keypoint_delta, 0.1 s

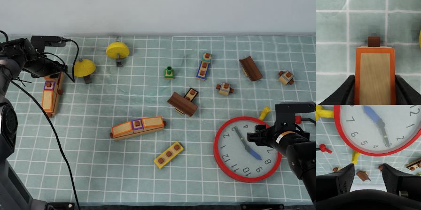R 295 713 239, 3 85 52, -100 4 -1, 47. L -350 791 459, 1 96 27, 100 0 -4, 31. Camera 852, 0 92 40, 100 0 0

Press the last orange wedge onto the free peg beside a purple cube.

R501495500507495505498497505 L500503500470500501533500499
